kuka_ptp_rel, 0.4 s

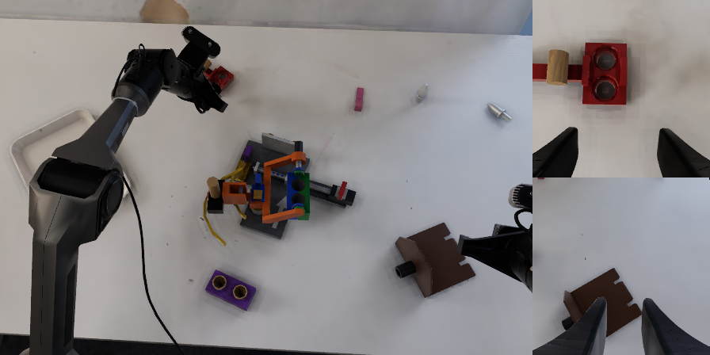R joints -10 48 -46 -2 55 1, 224 -316 250, 61 -8 -79, -11 -99 2, 23. L joints -13 138 -116 -12 44 31, 573 162 57, 43 -20 -88, -56 -82 -9, 55. Camera -1 -14 873, 43 4 -90, 6 -100 -2

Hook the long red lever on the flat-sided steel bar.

R: GRIP(22.2)
L: PTP_REL {A1 0.07, A2 0.38, A3 -0.86, A4 0.06, A5 0.76, A6 -0.20}
L: GRIP(55.9)
